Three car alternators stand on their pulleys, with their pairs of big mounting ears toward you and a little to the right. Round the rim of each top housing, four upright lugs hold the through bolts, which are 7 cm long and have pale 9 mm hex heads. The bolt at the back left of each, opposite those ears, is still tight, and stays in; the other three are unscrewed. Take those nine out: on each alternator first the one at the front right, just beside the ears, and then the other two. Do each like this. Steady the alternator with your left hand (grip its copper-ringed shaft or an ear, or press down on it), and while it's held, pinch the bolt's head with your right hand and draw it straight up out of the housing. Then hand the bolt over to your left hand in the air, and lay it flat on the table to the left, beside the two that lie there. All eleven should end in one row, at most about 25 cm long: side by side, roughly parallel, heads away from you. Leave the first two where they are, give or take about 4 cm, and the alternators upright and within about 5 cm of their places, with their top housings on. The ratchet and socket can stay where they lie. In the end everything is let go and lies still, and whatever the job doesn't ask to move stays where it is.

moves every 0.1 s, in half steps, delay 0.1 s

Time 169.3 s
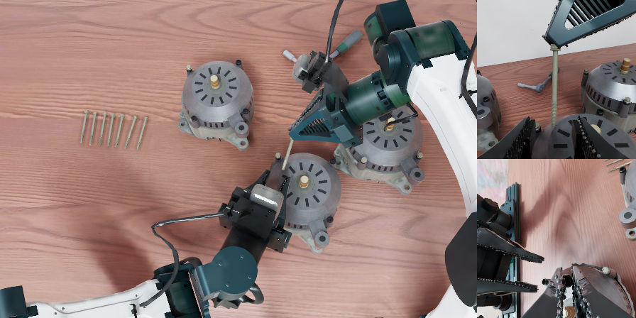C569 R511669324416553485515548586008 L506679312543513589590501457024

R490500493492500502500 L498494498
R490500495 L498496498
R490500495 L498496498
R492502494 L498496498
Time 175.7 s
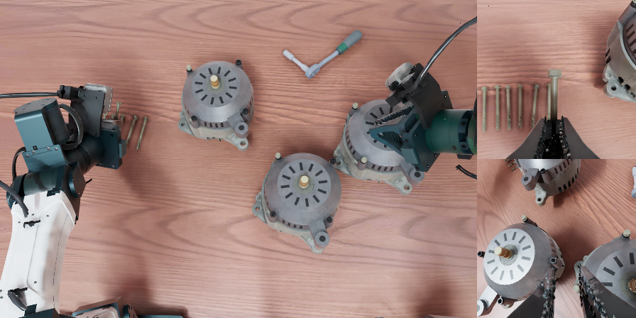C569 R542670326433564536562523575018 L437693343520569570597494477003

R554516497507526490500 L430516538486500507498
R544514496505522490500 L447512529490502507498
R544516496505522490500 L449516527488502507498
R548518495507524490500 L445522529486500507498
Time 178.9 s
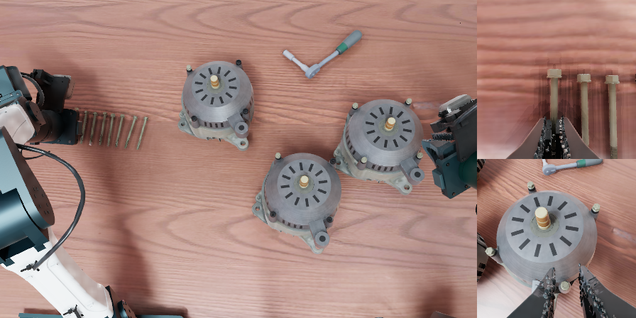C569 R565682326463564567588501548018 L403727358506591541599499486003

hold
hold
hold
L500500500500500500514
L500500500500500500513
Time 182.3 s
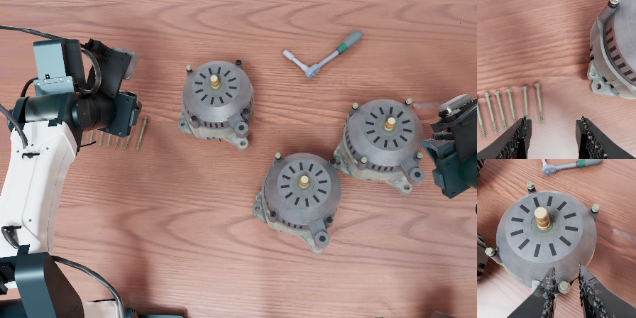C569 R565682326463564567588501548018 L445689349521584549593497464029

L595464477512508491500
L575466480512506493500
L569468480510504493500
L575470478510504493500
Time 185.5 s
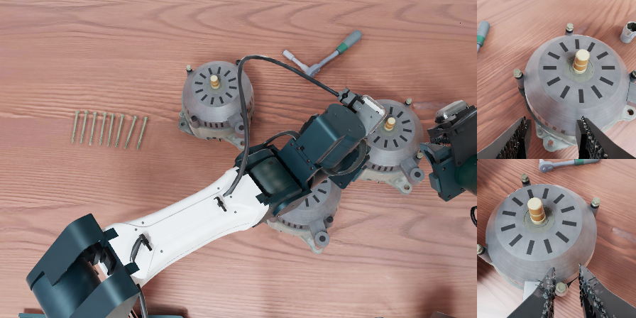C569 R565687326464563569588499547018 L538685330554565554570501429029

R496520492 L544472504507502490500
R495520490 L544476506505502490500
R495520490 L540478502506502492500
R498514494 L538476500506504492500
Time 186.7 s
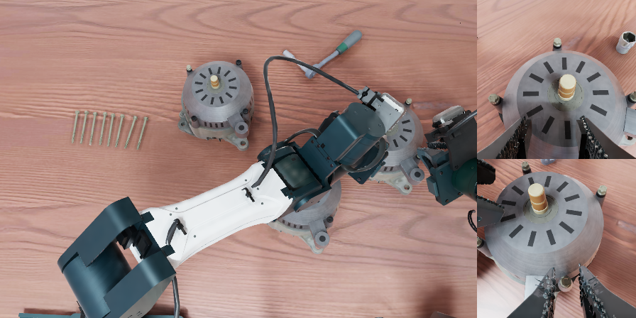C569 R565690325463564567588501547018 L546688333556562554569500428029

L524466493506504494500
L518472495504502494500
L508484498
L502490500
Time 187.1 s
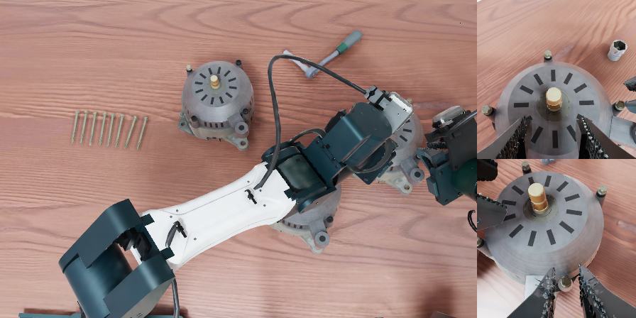C569 R565690325463564567588501547018 L549685332559560554568500426029

L502492500
L502492500
L502494500
hold
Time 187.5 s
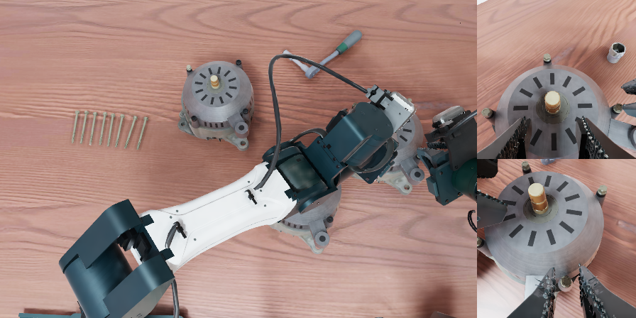C569 R565690325463564567588501547018 L549684332559559555568500426029

hold
R500502500 L504504506
R500506500 L511510511
R500510500 L515518517
R500510502 L515530519
R498510500 L509532516
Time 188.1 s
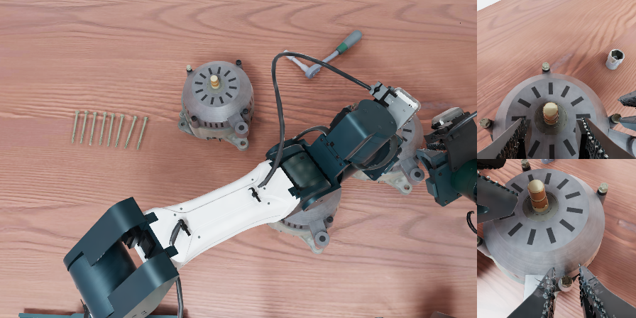C569 R565691325463564567588501547018 L551683333560558555568500427029

R500510500 L507528516
R500512500 L507520516
R500512502 L509520516
R500514502 L507524516
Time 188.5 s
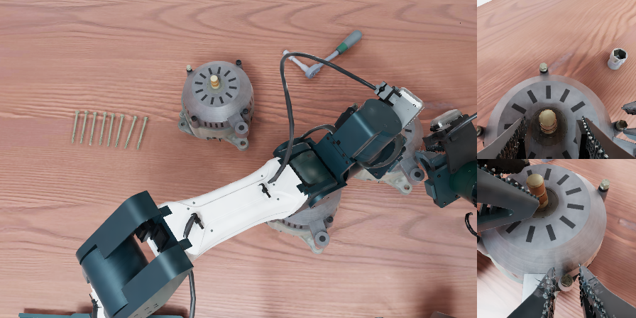C569 R565692325463564568588500547018 L553687335560558555568500427029

R500516500 L507526516
R500514500 L503522512
R500510500 L501518510
R500506502 L498512508
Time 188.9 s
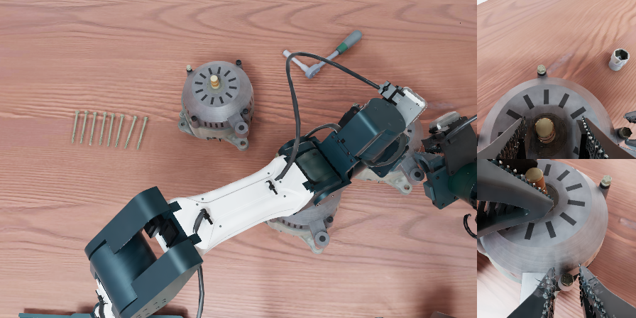C569 R565694325463564568588500547018 L555688336560558555568500427029

R500506502 L500512506
R500506502 L498514506
R500506502 L498516506
R500504502 L498514504
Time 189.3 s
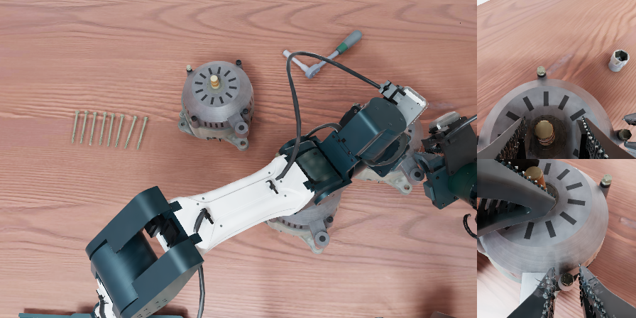C569 R565694325463564568588500547018 L555688336560558555568500427029

L496508504
L496504504
L496502504
hold
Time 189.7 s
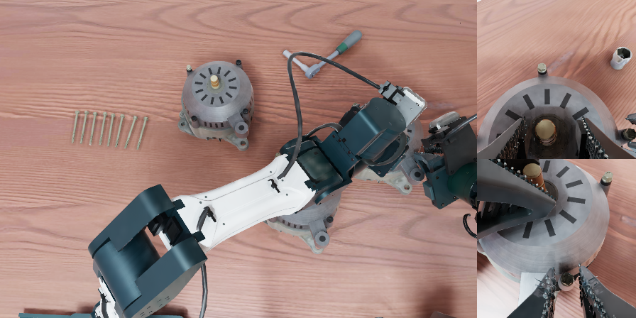C569 R565694325463564567588501547018 L555690337559559555568500427029

hold
hold
hold
L500502500500500502471
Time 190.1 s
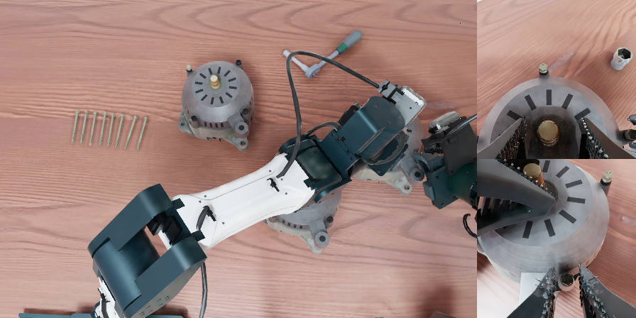C569 R565694325463564567588501547018 L555690337559559555568500427029

L500502500500500502471
L504502496500502500488
L504502494500502500487
L504502494500502502487
R500500500500502498489 L504502494
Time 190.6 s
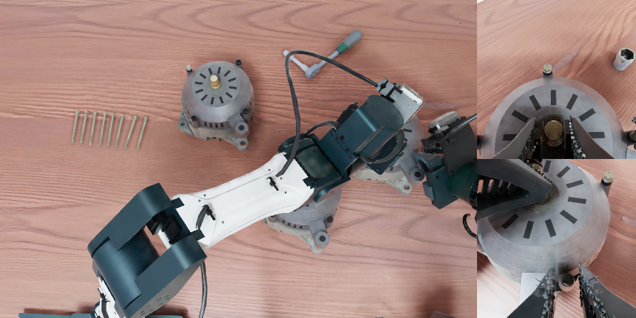C569 R565694325463564567588501547018 L554690338559559555569500427013

R502500500500502498489 L502502496
hold
hold
hold
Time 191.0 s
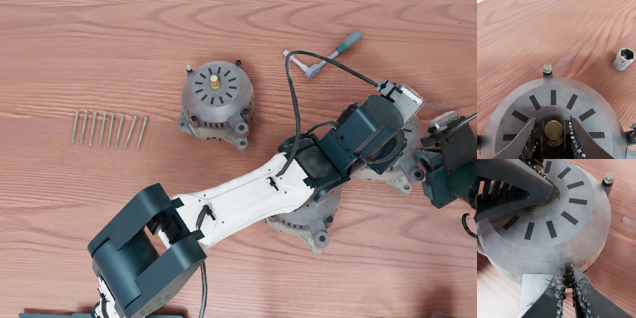C569 R565694325463564567588501547008 L554690338559559555569500427013

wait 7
R500494500
R500490502502500500500
R500480502
R500470504
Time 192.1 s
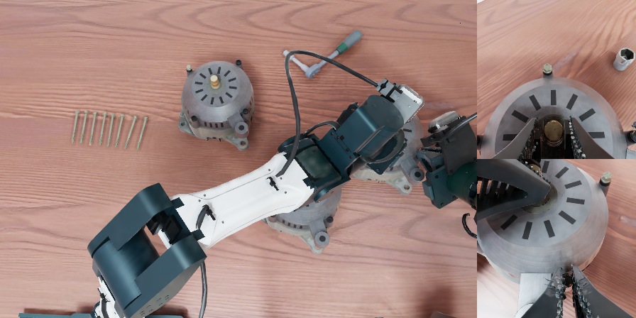C569 R565694325464565567588500547008 L554690338559559555569500427013

R502458506504500500500
R503446510506500498500
R503438510508498500500
R503434512508498500500
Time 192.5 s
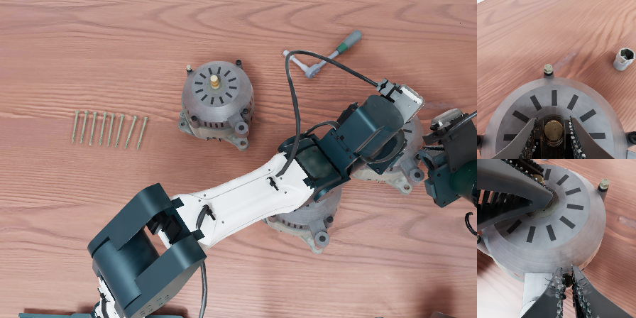C569 R565692325464565567589501546008 L554690338559559555568500427013

R501432512508498500500
R499430512508498500500
R501428510508498500500
R501428510508498500500
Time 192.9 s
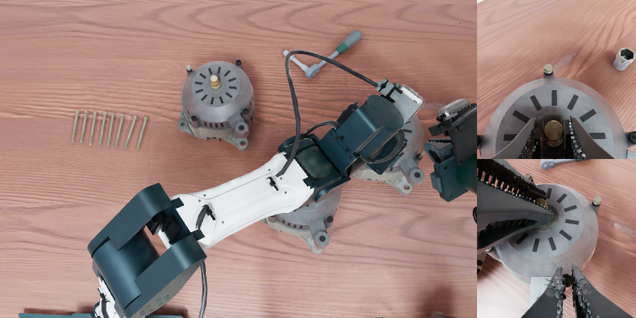C569 R565684325465566567589501546008 L554690338559559555568500427013

R501428510510498499500
R501430510508498500500
R498448506506498500500
R498466504504498502500
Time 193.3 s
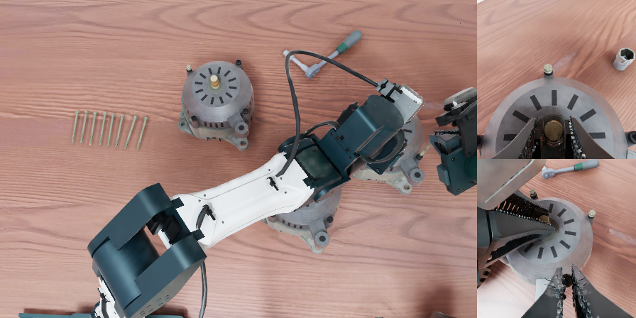C569 R565676325465565567589501546008 L554690338559559555568500427013

R490476505496496508500 L496492494506500498514
R484468509493494514500 L491482490510500495511
R473460525485492523500 L473466481519494487509
R460460536478492531500 L450456469525488483500
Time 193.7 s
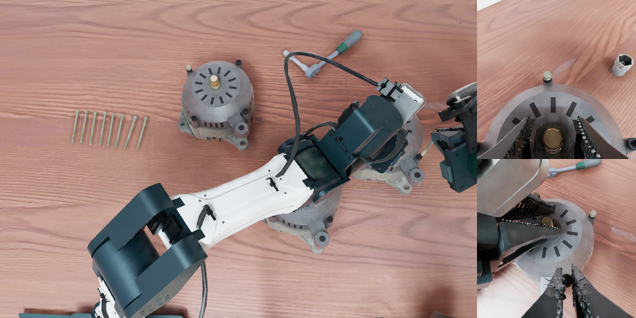C569 R565674325463568563589505546008 L555689338561555557568500427024

R450464547472494538500 L436440463531482476500
R447466553468498540500 L430434468534478470500
R447472557470500538500 L433456478529478474500
R451478555476500533500 L443482487521480485500
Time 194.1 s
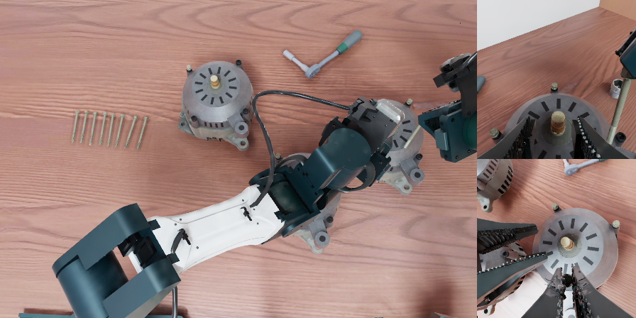C569 R559671331452572550586527544008 L548680333565533568572500431024

R454480547480500529500 L456492492515482489500
R462482536483500525500 L464490492514486491500
R466482532489500521500 L474490493510490495500
R471484528493498516500 L482494495508494500500
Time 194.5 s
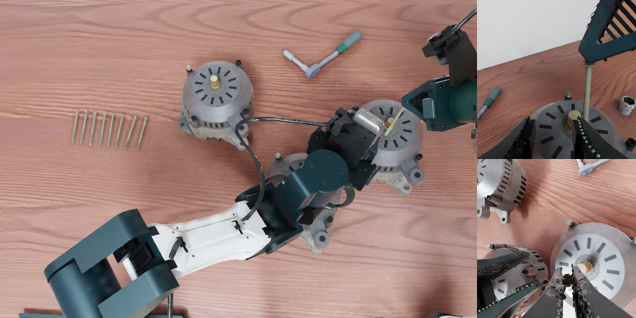C569 R554671338446573541583541538008 L544679333563521575577500436024

R473486525495498514500 L488492495506496500500
R475488523495496514500 L490498495506496500500
R475490521495496514500 L490504497504496500500
R475490521497496514500 L490510497
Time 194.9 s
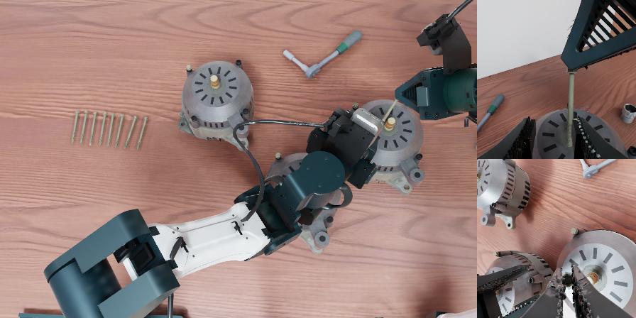C569 R552671341444573539582545535008 L544676334563516576577500436024

R475488521497496512500 L490518499502496504500
R477486517499496510500 L490518497
R481486513501496510500 L488520497500496506500
R484488509501496510500 L488520497498496506500
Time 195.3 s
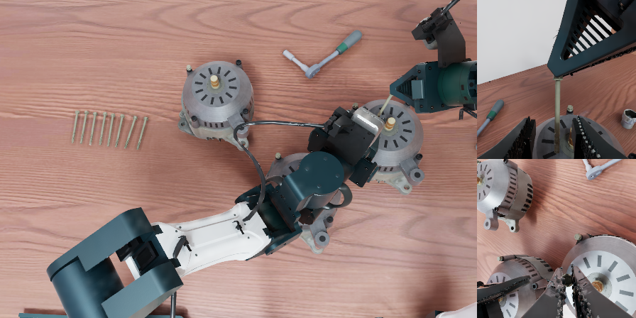C569 R551671343442573537581547534008 L544675334563514576577501436024

R486488507501496510500 L488518495498496504500
R486488509501496510500 L490514497
R486488509502496508500 L494506496
R488490507502496506500
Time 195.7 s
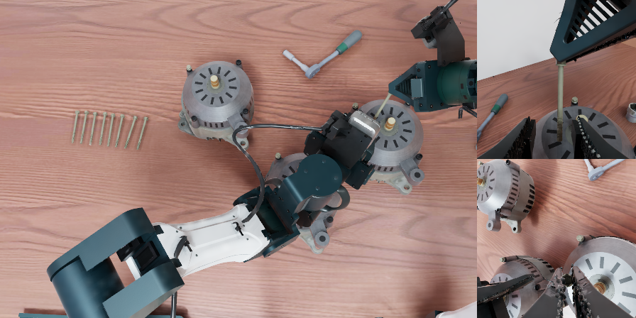C569 R550671343441572537581548534008 L542678334562516577578502437024

R492492502 L500496496
R494496502 L500496498
L500496498
L500494500
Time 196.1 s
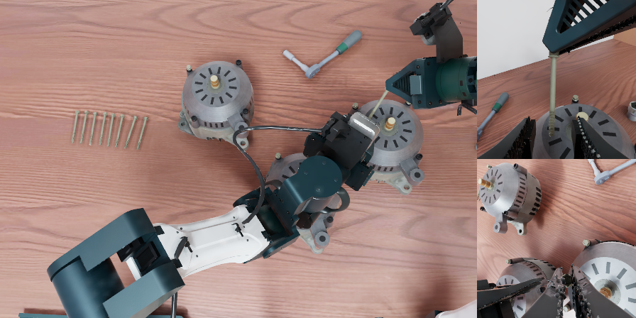C569 R549669344439570537579550535008 L542678334561516577578502438024

L500496500
L500496500
L500496500
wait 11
L507498510
L511498519
L518500531502500500500
L528500537
L528508539
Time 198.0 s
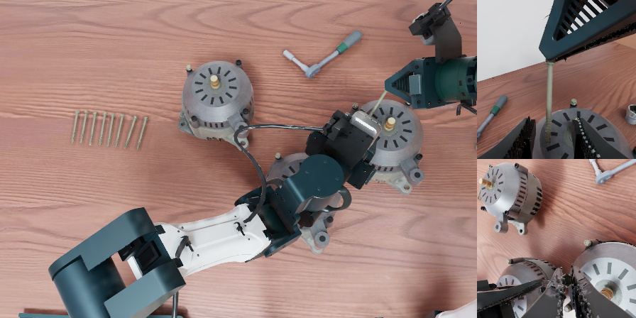C569 R549669344439570537579550535008 L544677335562515577578502437024

L522510537502502504500
L518510529
L513508525
L511508519
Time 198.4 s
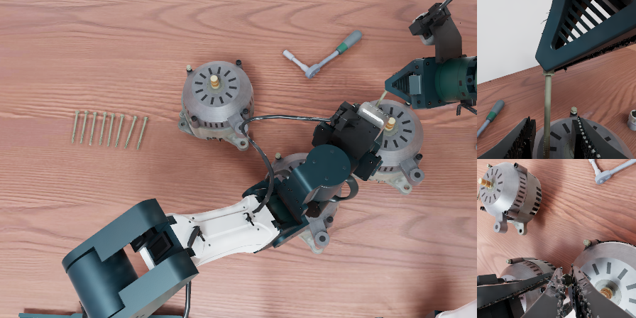C569 R549670344439570537579550535008 L546678337562515577577502437024

L509506518
L507506518
L507506520
L507506520
L505508514
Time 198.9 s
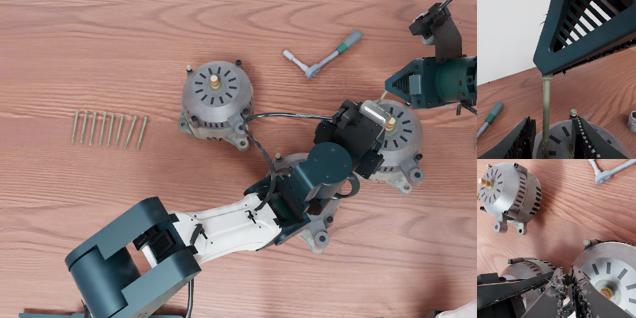C569 R549670344439570537579550535008 L547678339563515577577502436024

L502506508500500502476
L502504504500500502476
L502500502500500500494
L504500498
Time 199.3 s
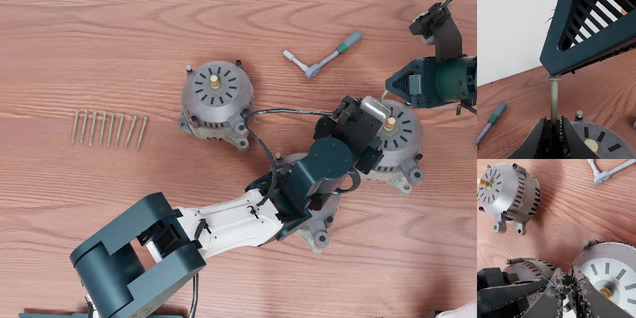C569 R549670344440570537579550535008 L547678340562515577578503437003

L504500496
L504500496
R500498498498500502511 L504500498
R500498498498500502511 L504500498
R500498498498500502506
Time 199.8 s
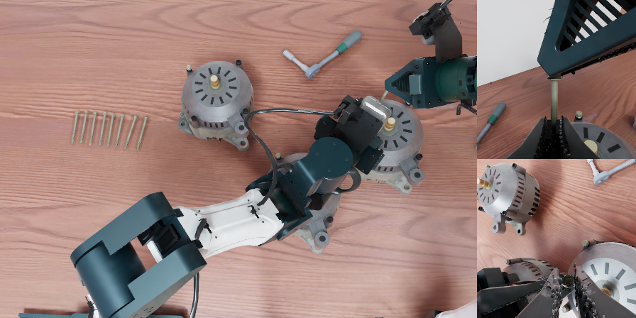C569 R549670344440571537579549535014 L547678340562515577577503437003

hold
hold
hold
L482500497496500500498
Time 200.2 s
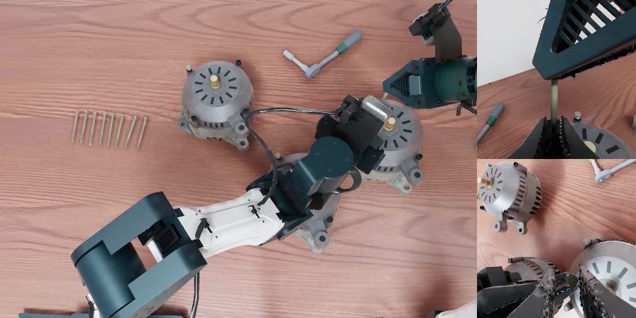C569 R549670344439570536579550535018 L547678340562515577577503437003

L466500494492500500498
L438500493486500501498
L412494497482500497498
L400486501480498493498
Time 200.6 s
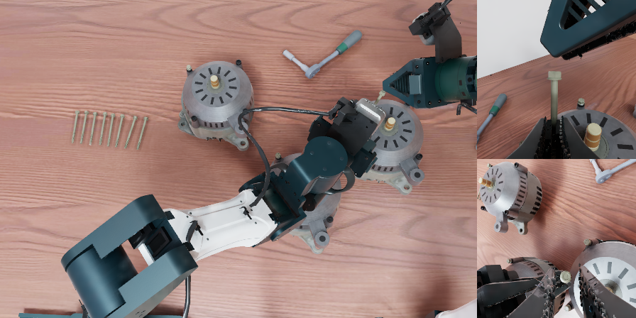C569 R549669344439570536579550535018 L543680340562521576577503436003

L432486496484500493498
L436494495482500495498
L426504496480500497498
L406506501478498497498
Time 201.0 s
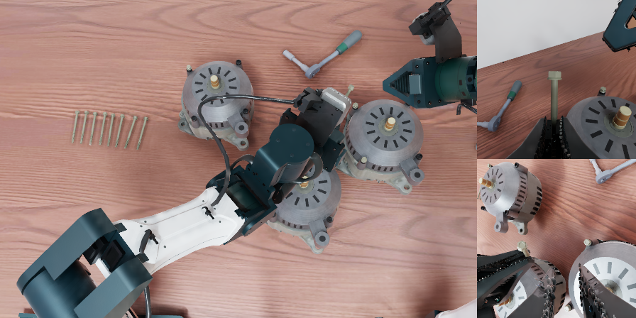C569 R549669344439570536579550535018 L533678341562526574577499437003

L426498498484500495498
L430500496482500495498
L424508494478500499498
L410510499476498499498
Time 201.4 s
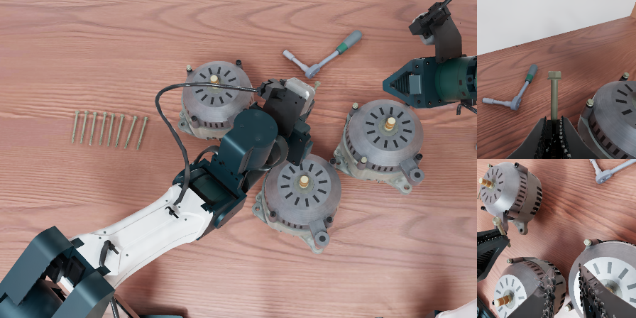C569 R549669344439570536579550535018 L520679343560534573579494438003

L432502498484500497498
L434504496484500497498
L428514494480500499498
L414512499480498501498
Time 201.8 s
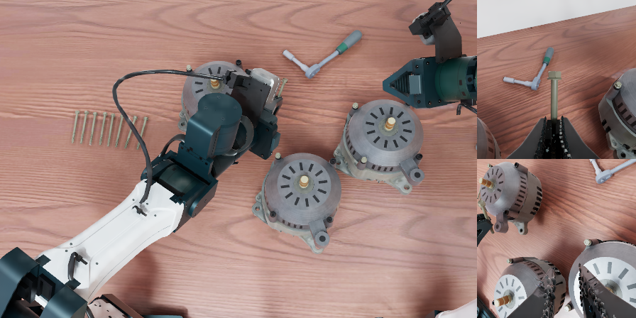C569 R549669344439570536579550535018 L506680345556544570581488442003

L436506495486502501498
L440502495488502501498
L434502498488502503498
L420494504488500503498
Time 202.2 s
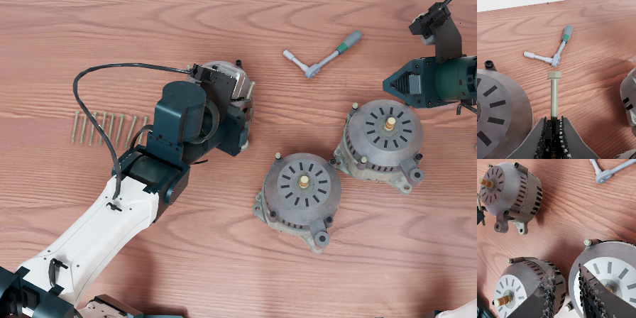C569 R549669344439570536579550535018 L495684346553553566583484446003

L442482505494502500498
L444476509498504500498
L438480509494502502498
L425486512492500504498
